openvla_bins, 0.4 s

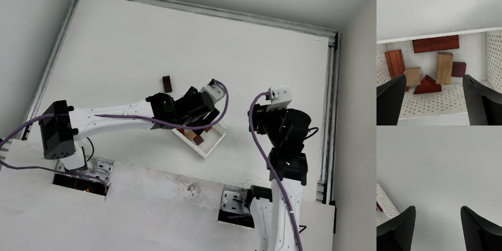R 221 -44 833, -18 -69 71, 98 -19 7, 52. L 30 -29 896, 43 -16 89, 69 69 -21, 64. Camera 998, 0 -27 -96

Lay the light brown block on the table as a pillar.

132 130 128 130 127 127 153 129 131 139 122 120 139 187
